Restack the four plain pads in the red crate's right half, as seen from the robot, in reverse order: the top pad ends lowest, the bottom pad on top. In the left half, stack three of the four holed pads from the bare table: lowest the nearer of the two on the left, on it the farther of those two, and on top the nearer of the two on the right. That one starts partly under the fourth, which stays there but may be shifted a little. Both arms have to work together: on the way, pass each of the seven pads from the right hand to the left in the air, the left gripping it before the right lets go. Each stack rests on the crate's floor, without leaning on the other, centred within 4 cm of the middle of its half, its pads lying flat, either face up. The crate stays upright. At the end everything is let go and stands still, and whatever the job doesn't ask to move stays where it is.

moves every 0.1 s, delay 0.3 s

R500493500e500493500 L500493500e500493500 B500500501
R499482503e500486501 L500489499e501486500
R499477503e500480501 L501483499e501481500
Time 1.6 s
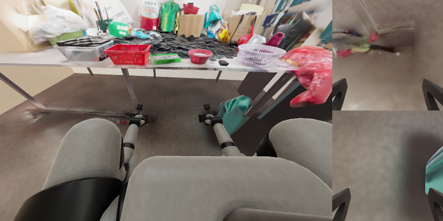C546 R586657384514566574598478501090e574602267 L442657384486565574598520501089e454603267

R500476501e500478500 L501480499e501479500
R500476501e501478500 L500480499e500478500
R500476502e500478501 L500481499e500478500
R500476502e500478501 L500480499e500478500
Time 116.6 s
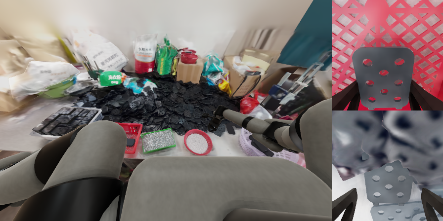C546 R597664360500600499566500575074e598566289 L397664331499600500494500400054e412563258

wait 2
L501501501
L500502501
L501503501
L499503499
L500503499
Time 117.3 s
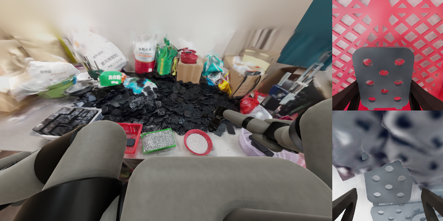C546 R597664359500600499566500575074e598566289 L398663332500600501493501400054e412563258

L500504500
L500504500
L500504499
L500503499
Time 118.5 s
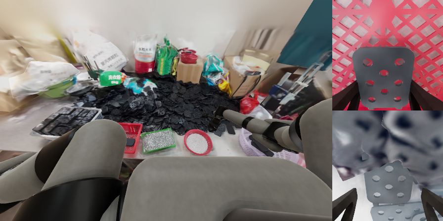C546 R597664359500600499566500575074e597566289 L397665333500600501493501400054e414566259

R500500500
R500502500
R500503500
R499503500
R499503500
R499502501
R499502500
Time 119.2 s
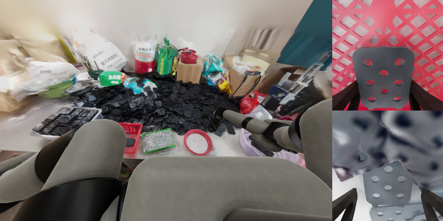C546 R597665359500600499566500575074e597566289 L397665333500600501493501400054e414566259

R499502500
R499503500
R500503500
R500503500
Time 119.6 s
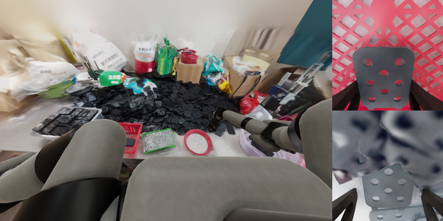C546 R597666360500600499566500575074e596567289 L397665333500600501493501400054e414566259

R500500500
hold
hold
hold
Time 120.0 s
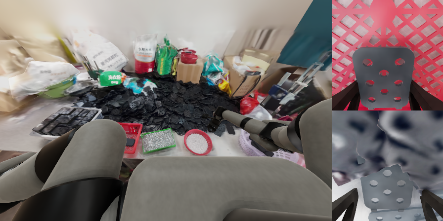C546 R597666360500600499567501574072e596567289 L397665333500600501493501400054e414566259

L500498500
L500496500
R500500500500500500473 L500496500500500500514
R500500500500500500473 L499497500500500500510
R500500500500500500485 L500498500500500500507
R500500499500500500492
R499500499500500500492 L500498500
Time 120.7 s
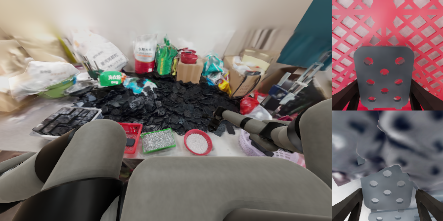C546 R597666360500600500567500574054e596567289 L397665333500600501493501400063e414566259

R500500499500500500492 L500498500
R500499499 L499496500
R500497499 L499494499
R500489500 L499482499
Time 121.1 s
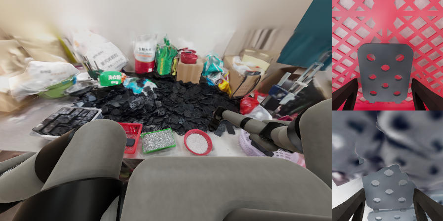C546 R597666360500600500567500575054e596567289 L398665333500600501493501400063e413565259

R499482501 L499471499
R500468500501500502490 L497452498500500500500
R499456501501499503490 L497439498500499499500
R488447503505496511490 L505432501499499495500
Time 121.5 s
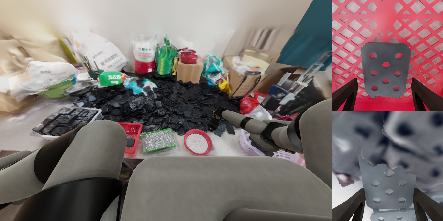C546 R595665360499600500566501575054e598565288 L399659333501600501493501400063e411557258

R477446500507493519490 L515433502499499491500
R472453497508491523490 L541451508500500483500
R472463494508492523490 L559469514500500478500
R467473492507492523490 L572480516500500474500
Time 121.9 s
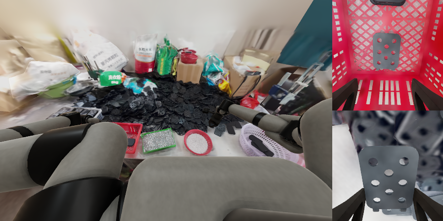C546 R588645361484598507561505579054e607558283 L403634333511599500496500400063e407538259

R463477492507491523490 L578484516500501473500
R460479495508491523490 L575483518500501474506
R459480495507491524490 L575482519500500473506
R458483494507490524490 L575482518500499473506
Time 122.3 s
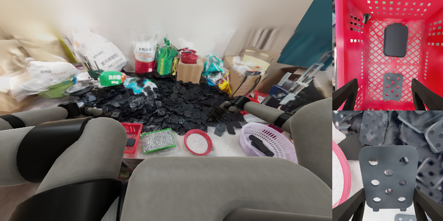C546 R574632361451586515548512587054e614554274 L427625338542591499498500400063e408535260

R457484494507490524490 L574480519501500474500
R456484495508491524490 L575479519501500474500
R453483496508491525490 L575479519501500473500
R454483496507490525490 L575481516500500473500
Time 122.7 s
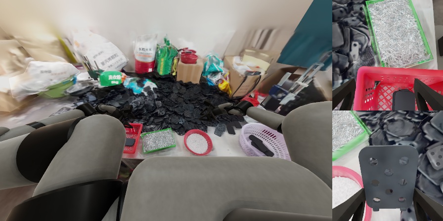C546 R558625359425564516532514594054e615558271 L456619344571570499498500400070e410549262

R454482496508490525490 L576481516499500473500
R455481497508491524490e474539503 L572481518499500473505
R456482497508491524490e469539504 L573479519500500473505e542550516
R463485498507492520490 L564481515501500477505e541542514
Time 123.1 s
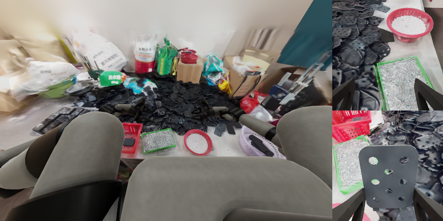C546 R541619358407534511515509598054e609570271 L486611350592540499499501400070e418567266

R469487498505493516490 L556483512500500480500
R481488499504495511490 L536493507499500487500
R488490500503497507490 L523495505500500492500
R495493501502499504490 L511496503501500496500
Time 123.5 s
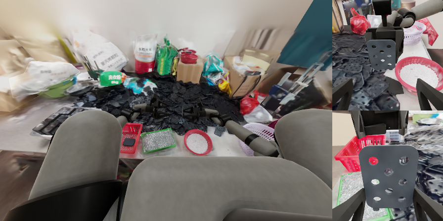C546 R526614357400506503503503600054e600581273 L511603357600508499499501400076e431582272

R498495501 L505499501
R500495501
R500496500
R500495500
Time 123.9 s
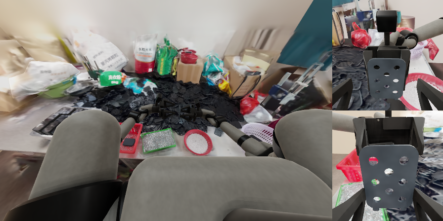C546 R523612357400501501501501600054e596585274 L516602358600501500500500400076e437586273

R500496500
R500497500
hold
hold
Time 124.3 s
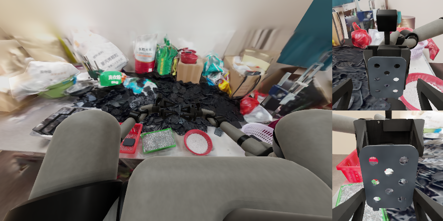C546 R523612357400500501501501600054e596585274 L516603358600501500500500400076e437587274

L509500499
L516500498
L519499498
L510498501
L507498501
L508498501
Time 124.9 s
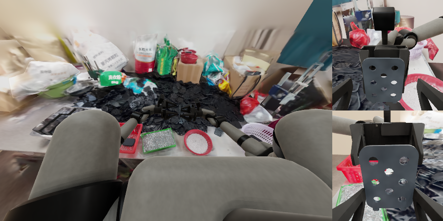C546 R523612357400500501501501600054e596585274 L521604357600501499499500400076e438587274

L509498501
L509497501
L508497501
L508498501
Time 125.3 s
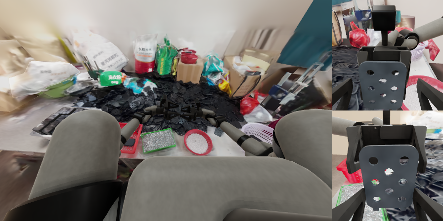C546 R523612357400500501501501600054e596585274 L524604357600501499499500400076e440588274

L508497501
L505497501500499500469
L502498501500499500469
L500498501500500500482
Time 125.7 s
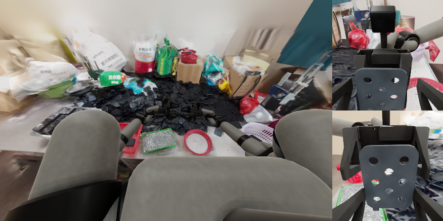C546 R523612357400500501501501600054e596585274 L526604357600501499499500400076e441588275

L500498500500500501492
L500499500500500501492
L500499500500500500492
hold
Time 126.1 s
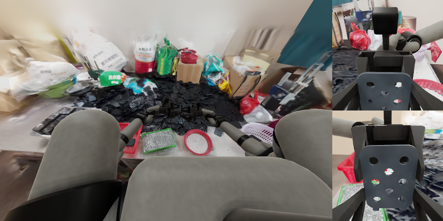C546 R523612357400500500500500600054e596585274 L527604357600500500500500400054e441589275

hold
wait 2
R499500500500500499514
R500501500500500499510
R500501500500500500507
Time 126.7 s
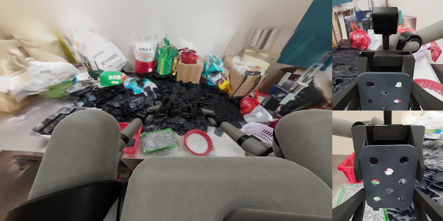C546 R524612357400500500500501600054e596585274 L527604357600501500500500400054e441589275

hold
hold
hold
R506500500 L493499500
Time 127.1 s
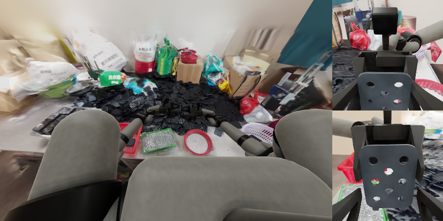C546 R524612357400500500500501600063e596584274 L527604357600501500500500400054e441588275

R512500500 L487500500
R528502500502498496509 L470502497500501504490
R540504498504496492509 L453506497500500508490
R550513497508492484506 L437513493500499516490
R550514496512489478500 L431519487500500522490
R549515496514487475500 L425522483500500526490
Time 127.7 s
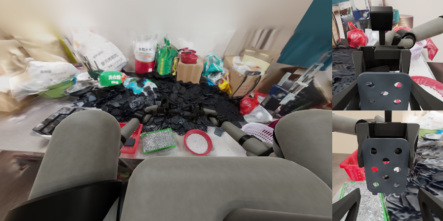C546 R531613356400503498498499600071e598582274 L518604356600505499498501400054e435584273

R549516496514487475500 L423522484500499527490
R549517496513487475500 L425523483499500527490
R549517494513487475500e510471512 L425524483499500527490
R550516495513487475500e511468512 L425522483500500527490
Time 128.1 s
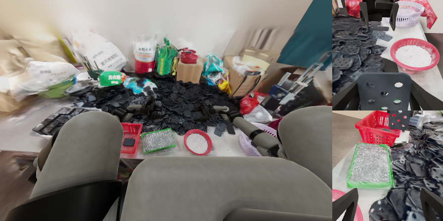C546 R550619355408536485478484596072e603575277 L490610351593536499499502400054e420571267

R552514497513487474500 L425520483501501527490
R550515498514488475500 L424520483500500527490
R549518497514488475500 L424519484500500527490
R549522496513487475500e508482500 L423519484501500527490
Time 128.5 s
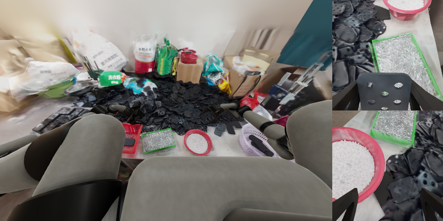C546 R569627351431568478452479585072e606566281 L461619344574567498497501400054e411554262

R546524496513487476500e508486497 L424518485501500526490
R545528497513487476500 L422518484500500527490
R546533497513488476500 L424518483500500526490
R535538492510489480500 L435515486501500522490
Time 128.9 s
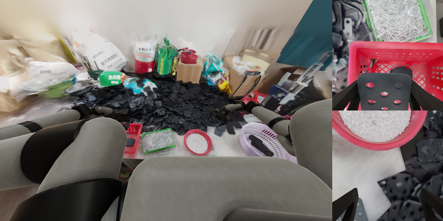C546 R588637350463591484431485571072e609563280 L432627338545589499496501400054e408539260

R527537491508491484500 L443514487500500519490
R518526495505494490500 L462511489499499513490
R512516497503497493500 L474507492500499509490
R505506500502499497500 L487503497500500504490
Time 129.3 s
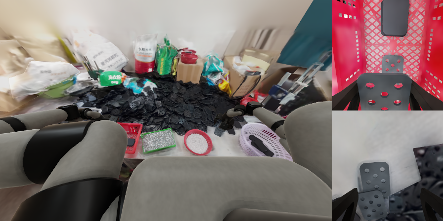C546 R603650349493600496418496557072e610565276 L406632334515599501494502400054e407533259

R501500502 L493502497
R501499501 L496501498
L498501499
R501499502
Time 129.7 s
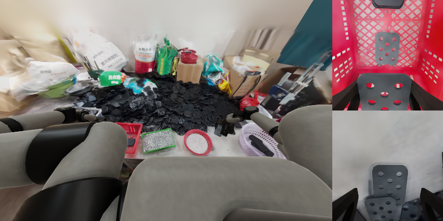C546 R606655348499600498417500555072e610568274 L400634333507600500495501400054e408532259

R501499501 L498501499
L497500499
hold
hold
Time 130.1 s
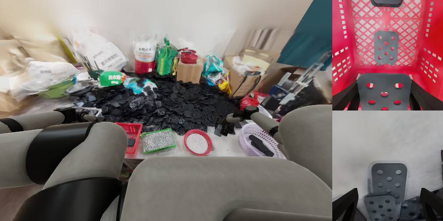C546 R607654348499600499416500555072e610568274 L400634332507600500495501400054e408532259

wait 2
R500501501 L503505500500500501490
R500503501 L506511499500500502490
R502508502 L511525499500500504490
R502513503 L519536500501501504490
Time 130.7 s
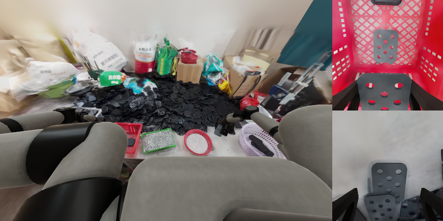C546 R606654348499600499416500555072e610568274 L399634332506600500495500400054e407534259

R500517503 L519548500
R498517504 L515554499500500501490
R498513503 L509545500
R498510502 L508533502
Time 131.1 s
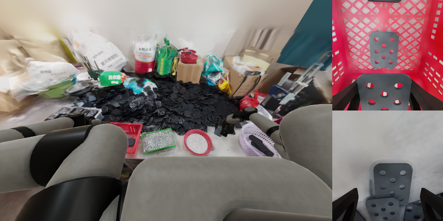C546 R608659349500600499417501555072e607570276 L403647332499600500493500400054e408545257

R498507502 L504518504
R499505501 L502509506
R499503500 L502503506
R500502500 L503502504
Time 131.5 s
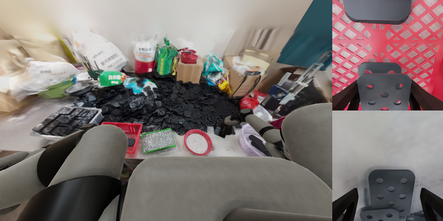C546 R608664350500600499417500555072e604572279 L405662331499600500495500400054e411562255

L502500503
L501499503
L502498502
L502498502
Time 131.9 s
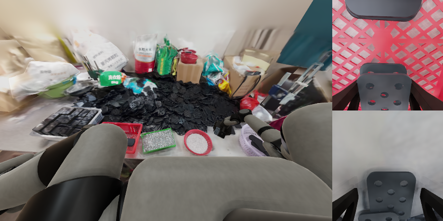C546 R608665350500600499417500555072e603573279 L404663332499600501495501400054e412564255

L502499502
L501499502
L501498502
hold
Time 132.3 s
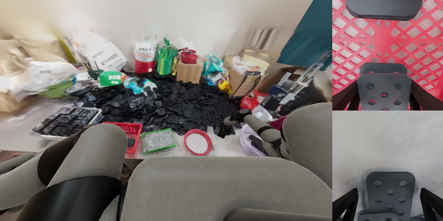C546 R608665350500600499417500555072e603573280 L404664332499600501495500400054e412564255

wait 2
R500501499
R500502499
R500503500
R500504500
R499503500
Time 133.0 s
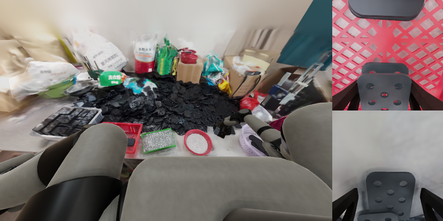C546 R608665350500600499416500555072e603573280 L404663332499600501495501400054e412564256

R499502501
R499502500
R499503500
R499504500
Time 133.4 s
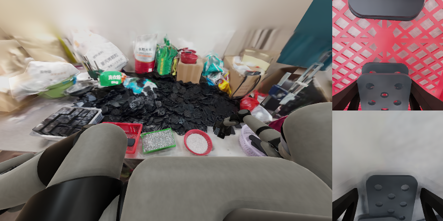C546 R608666350500600499416500555072e602573280 L404663332499600501495501400054e412564256

R499505500
R500500500
R500500500500500500500
R501502498
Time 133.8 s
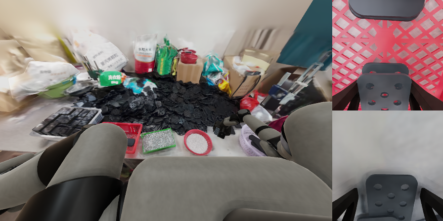C546 R608666350499600499416500554072e601573281 L404663332499600501495501400054e412564256

hold
hold
hold
R500501499500500500473 L501500500500500500514
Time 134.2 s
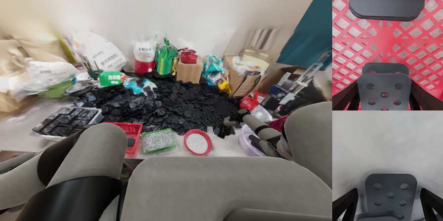C546 R608666350499600499416500554072e601573281 L404663332499600501495501400054e412564256

R500500499500500500473 L500500500500500500510
R500500500500500500485 L500500499500500500507
R500500500500500500492
R500500500500500500492
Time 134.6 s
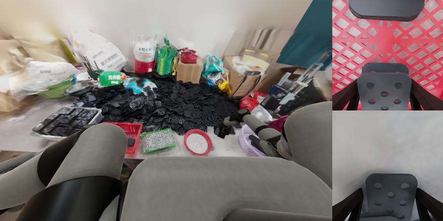C546 R608666350499600499416500554054e601573281 L404663332499600501495501400063e412564256

R500500500500500500492
R500498500 L500497500
R500497500 L500495500
R500492500 L501484501
R498488499500501500490 L499475500
R497485492 L495458500500500500500
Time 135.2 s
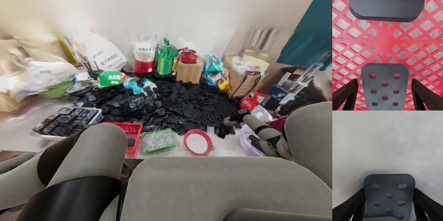C546 R608666350499600499416500554054e602573281 L405663332499600501494501400063e411562256

R495486483 L491444500500500499500
R488476481496503504490 L489433504500500495500
R485465485492506509490 L490429508501501491500
R480451502490509515490 L523449515501500484500
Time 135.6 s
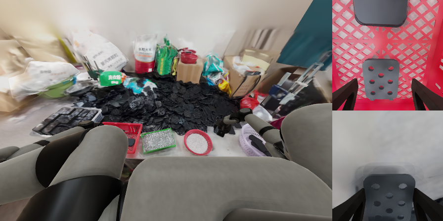C546 R604660350498600502416497555054e606571277 L406650330504600499496499400063e409549257

R475441518490511520490 L550474516500499478500
R469445522489513522490 L573490516499500473500
R460454519489512523490 L579494516500500472500
R450467512488512524490 L577491519501500473506
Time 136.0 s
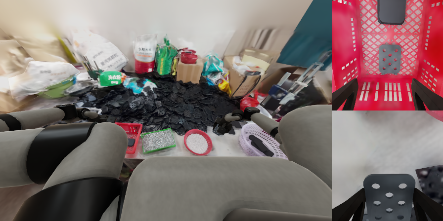C546 R595645346476596488426490566054e610565275 L412629336523597500497501400063e408533260

R449476506487512524490 L574487523502500474506
R448480504487512524490e492496509 L575488522501499473505
R447481504487512524490e493497507 L575489520500499473500
R448480506488513524490 L574488520500499473500
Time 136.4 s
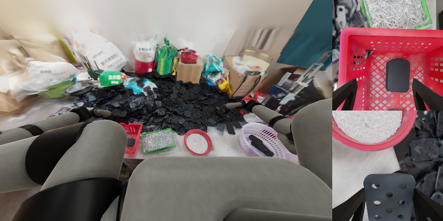C546 R578630353443580482445480581054e607561282 L443628340557582498496500400068e409549260

R448476510489514525490 L574490518500499473500
R445478506488512525490 L575490518500499473505
R444482503487512525490 L574488519500499473505
R445484501487512524490 L573487519500499473500
